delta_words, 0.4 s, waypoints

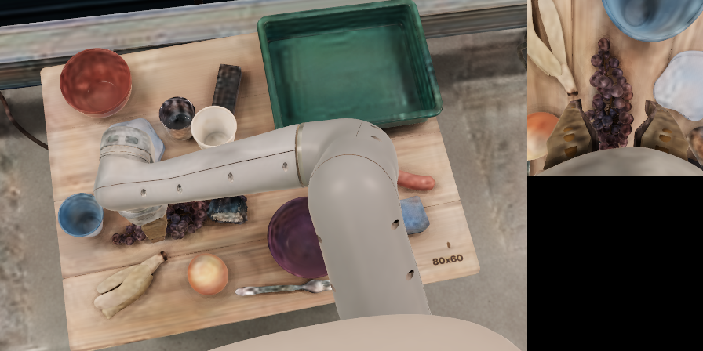R -212 1273 336, -1 100 0, -30 0 95, 100. Camera 1332, 0 95 31, 100 0 0

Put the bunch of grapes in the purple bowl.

R left 1 down 55 away 1 tipaway 0 open 1
